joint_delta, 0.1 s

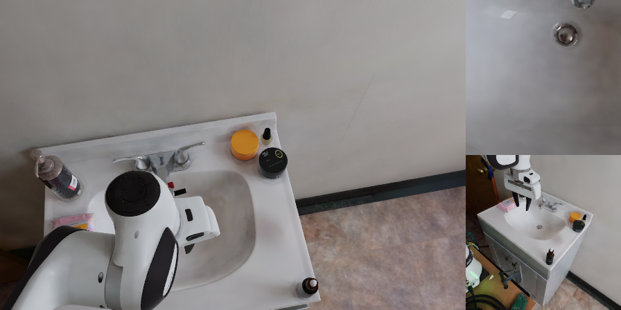R joints -38 -29 38 -156 23 131 21, 377 -14 148, 0 0 -100, 7 -100 0, 61. Camera 169 -103 949, 44 -9 -89, -22 -98 0

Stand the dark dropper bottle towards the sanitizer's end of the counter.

R473450396453464485349501
